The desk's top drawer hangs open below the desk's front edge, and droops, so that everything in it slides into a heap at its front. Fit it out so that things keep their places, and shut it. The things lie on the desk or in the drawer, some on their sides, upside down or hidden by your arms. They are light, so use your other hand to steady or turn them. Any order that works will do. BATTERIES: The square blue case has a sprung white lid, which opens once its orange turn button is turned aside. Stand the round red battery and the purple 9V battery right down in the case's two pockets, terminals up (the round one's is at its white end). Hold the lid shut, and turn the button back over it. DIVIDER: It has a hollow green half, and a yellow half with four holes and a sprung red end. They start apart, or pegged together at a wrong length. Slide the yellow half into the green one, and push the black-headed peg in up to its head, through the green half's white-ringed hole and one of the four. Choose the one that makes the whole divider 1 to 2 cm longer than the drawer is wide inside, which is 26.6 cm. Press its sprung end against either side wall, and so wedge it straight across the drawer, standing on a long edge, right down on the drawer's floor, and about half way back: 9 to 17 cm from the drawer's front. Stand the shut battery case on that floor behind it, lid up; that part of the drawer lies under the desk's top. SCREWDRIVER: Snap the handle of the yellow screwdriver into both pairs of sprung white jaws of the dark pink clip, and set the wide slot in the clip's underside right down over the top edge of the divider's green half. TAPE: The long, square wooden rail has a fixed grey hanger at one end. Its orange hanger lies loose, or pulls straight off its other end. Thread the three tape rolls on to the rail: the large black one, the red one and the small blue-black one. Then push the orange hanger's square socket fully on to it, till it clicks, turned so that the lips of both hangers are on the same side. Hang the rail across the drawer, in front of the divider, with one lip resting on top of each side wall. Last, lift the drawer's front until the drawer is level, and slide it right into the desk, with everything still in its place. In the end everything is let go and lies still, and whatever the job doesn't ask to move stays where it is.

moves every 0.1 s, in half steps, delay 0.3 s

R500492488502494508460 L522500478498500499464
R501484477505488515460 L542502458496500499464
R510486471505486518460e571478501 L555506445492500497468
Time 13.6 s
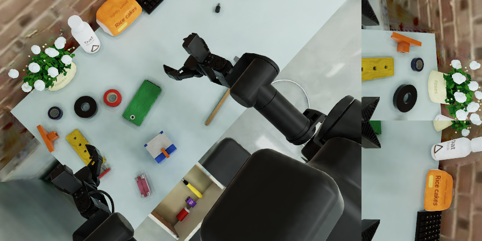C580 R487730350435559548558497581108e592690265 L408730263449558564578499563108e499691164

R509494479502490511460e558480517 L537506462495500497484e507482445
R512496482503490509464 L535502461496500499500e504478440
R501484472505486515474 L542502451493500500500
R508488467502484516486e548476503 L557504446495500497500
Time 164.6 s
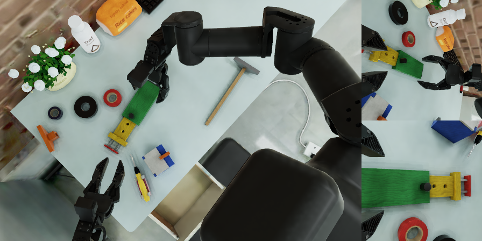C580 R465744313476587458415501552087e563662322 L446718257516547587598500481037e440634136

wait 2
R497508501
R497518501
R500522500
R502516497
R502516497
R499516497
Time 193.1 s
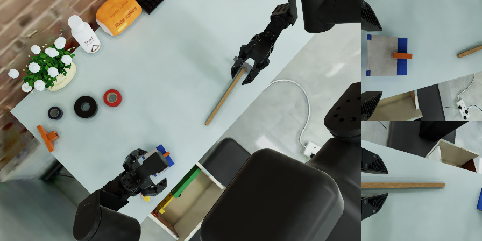C580 R544734326470585457417500556034e619622323 L477729253532591526559502420096e435653161

L500498507
hold
hold
hold
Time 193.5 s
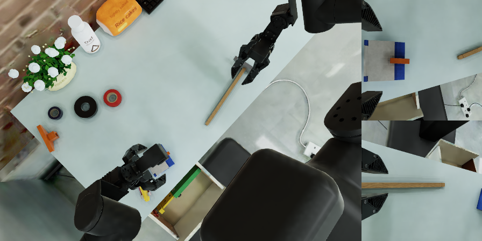C580 R544734326470585457417500556034e619622323 L477729256532592523559500419096e434654166

hold
L501520498
L501536498497502501500
L502542497
L503536499
L501530498
L504518498
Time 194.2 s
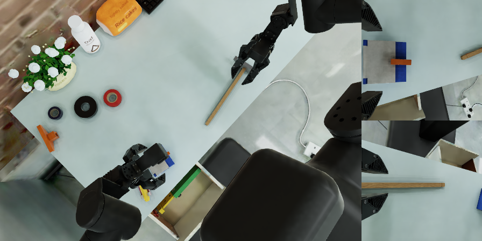C580 R544734326470585457417500556034e619622323 L476733256531592522558500419096e434655167

L503514499
L502516501
L501518498
L504516498
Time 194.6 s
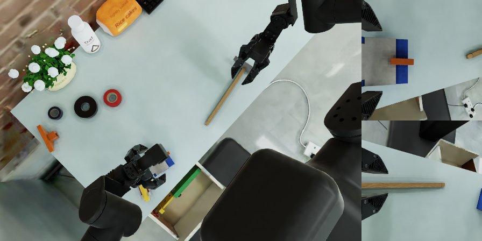C580 R544734326470585457417500556034e619622323 L476738256531593522558499418096e435656167

L503516499
L503516499
L501510498500500500460
L503504499500502500460
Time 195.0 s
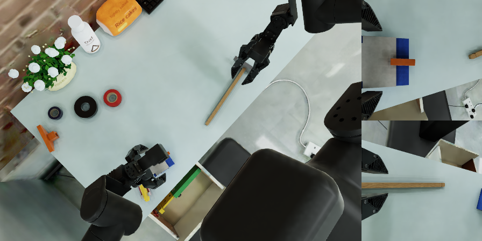C580 R544734326470585457417500556034e619622323 L476741256531593522558499418096e436657167

L503502499500502500460
L502500501500500500460
L500500500500500500460
L501500498500500500460
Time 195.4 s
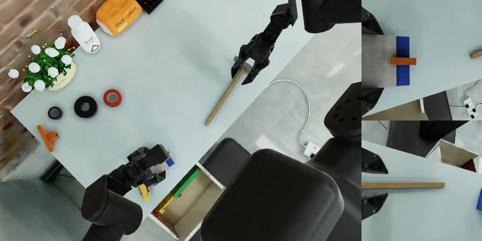C580 R544734326470585457417500556034e619622323 L476742256531593521557500418078e436658167

L501500498
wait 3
L501470498
L501440498
L511442483506492494490
L522460459511484491490
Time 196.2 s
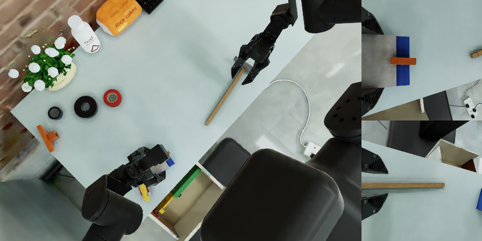C580 R544734326470585457417500556034e619622323 L477742255531593521558499418078e436657166

L524482449507484490490
L530494448505484489490
L532502444508482488490
L535508432506480487490
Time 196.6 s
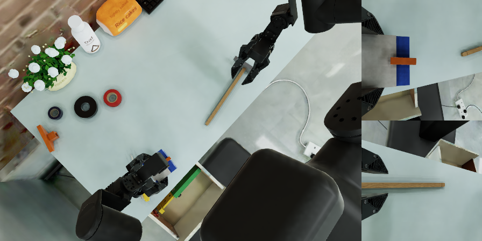C580 R544734326470585457417500556034e619622323 L479733250533591526563499423078e436654158

L525504454504488491490
L524504456504488491490
L529502449509482489490
L535508429506480487490
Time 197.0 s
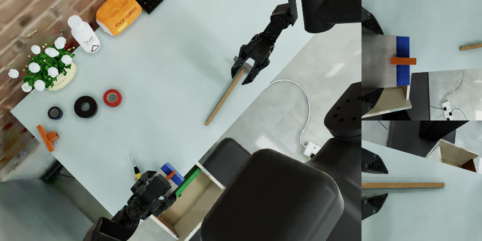C580 R544734326470585457417500556034e619622323 L485734239536587535573497431078e441648142

L526506450501488491490
L527506451502488489490
L531504449508482488490
L538514424504480486490
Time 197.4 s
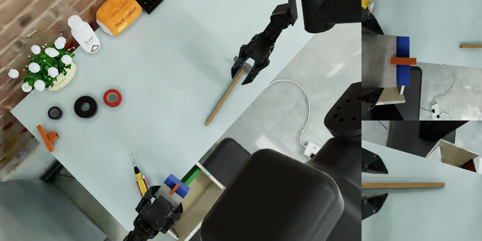C580 R544734326470585457417500556034e619622323 L489735229537583543580496440078e444638132

L527510448502488489490
L524512449502484489490
L522512448508476488490
L527518441502480489490
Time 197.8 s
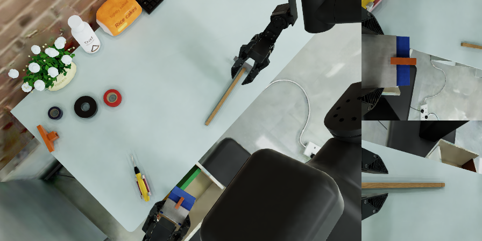C580 R544734326470585457417500556034e619622323 L494736218537578551586493449078e446629127

L521524447501476491490
L516526453505466489490
L517536449503462488490
L514538457502462489490
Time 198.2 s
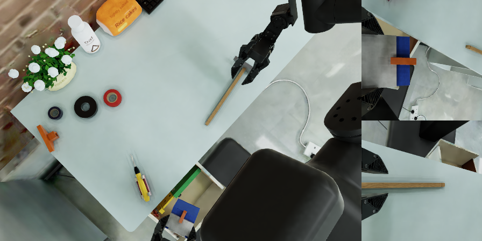C580 R544734326470585457417500556034e619622323 L498738209533573560592489463078e447626125

L506538468502462489490
L502540475501462491490
L498542482502464494490
L497542486502464494490
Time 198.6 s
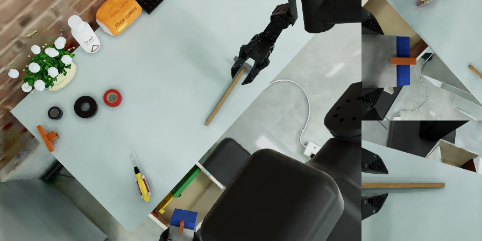C580 R544734326470585457417500556034e619622323 L499745202520569569598484488078e450632124

L492544490499462494490
L492544495499462494490
L489544498501462496490e552554494
L487546501499462497490e557552494
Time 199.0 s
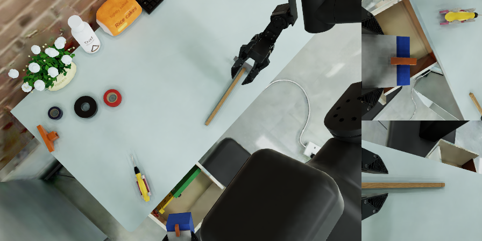C580 R544734326470585457417500556034e619622323 L497753198503568573597480515078e456643123

L482548505498460499490
L482550510498460499490
L478554519497460501490
L475558527497462505490
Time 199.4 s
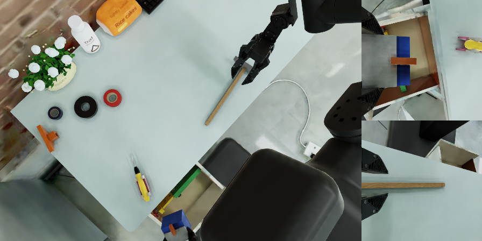C580 R544734326470585457417500556034e619622323 L494763198484569570588478542078e466654123

L483534522499478504490
L485532526497486505490
L477544535492482509490
L476544551495482511490
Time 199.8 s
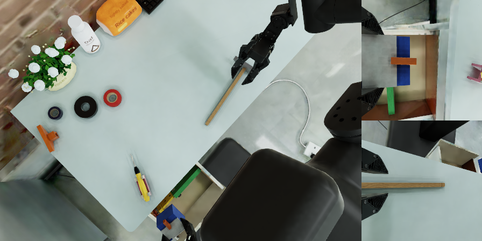C580 R544734326470585457417500556034e619622323 L489774201466571562575481564078e477666127

L481526536497488508490
L484520528495496508490
L485520531495500508490
L483514537497500508490
